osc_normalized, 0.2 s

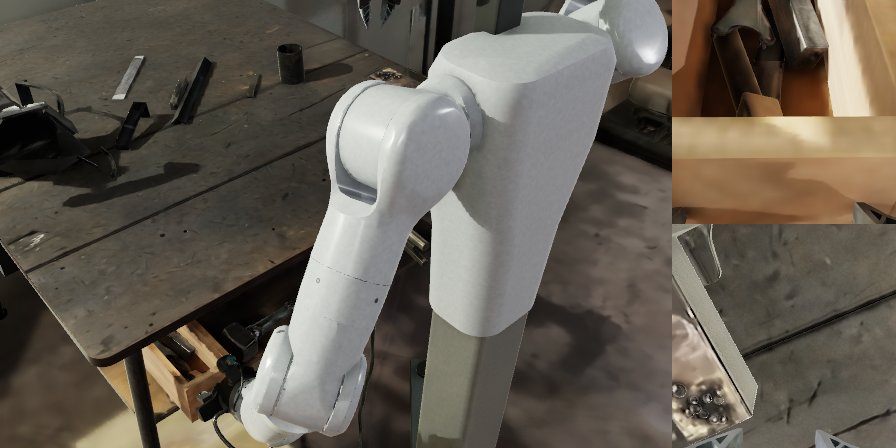R 471 -213 588, 16 -7 -98, 42 91 1, 23. L 327 290 66, 81 0 -58, 1 -100 1, 54. Camera -446 660 1107, 60 -51 -62, -65 -76 0

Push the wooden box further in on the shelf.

[0.000, 0.000, 0.000, 0.000, 0.000, 0.000, 0.45, 0.003, 0.007, -0.078, 0.008, -0.009, 0.015, -0.33]
